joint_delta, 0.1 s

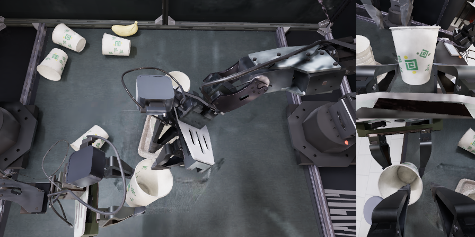R joints 9 -1 8 23 41 -4, -131 19 275, -35 64 -68, 93 16 -33, 29. L joints -40 -5 34 82 37 -114, -183 51 218, 4 -89 -46, -97 -15 21, 56. Camera -244 0 711, 40 -5 -92, -2 -100 5

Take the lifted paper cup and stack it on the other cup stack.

R506529503514471482501 L500500500500500500490
